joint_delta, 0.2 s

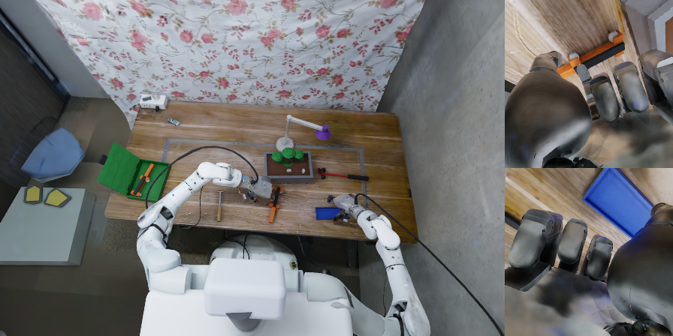R joints -98 -58 26 -111 -33 18 26, 389 -364 52, -2 37 -93, -100 -5 1, 72, tips 22 -118 250, 22 -205 249, 29 -143 144, 51 -139 138, 63 -148 117. L joints 15 35 53 -90 56 -54 -27, 426 -42 70, 8 1 -100, 24 -97 1, 27, tips -44 150 229, -41 187 228, -14 157 133, 6 159 130, 24 168 117. Camera -83 -30 1392, 45 3 -89, 4 -100 -1

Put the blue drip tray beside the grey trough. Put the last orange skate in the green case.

R500500500500500500500502t500500500i500500500l500500500 L462456529549516448529503t500501500i500500500
